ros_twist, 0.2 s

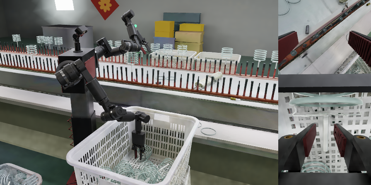R 385 -128 -199, 0 0 -100, 92 -39 0, 34. L 413 438 500, 58 0 -82, 50 -78 36, 86. Camera 551 -1715 915, -9 93 -34, 99 10 0

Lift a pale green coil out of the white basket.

right_twist: {linear: {x: 0.000, y: 0.004, z: -0.007}, angular: {x: 0.00, y: 0.00, z: 0.00}}
right_gripper: {position: 0.036}
left_twist: {linear: {x: 0.000, y: 0.000, z: 0.000}, angular: {x: 0.00, y: 0.00, z: 0.00}}
left_gripper: {position: 0.086}
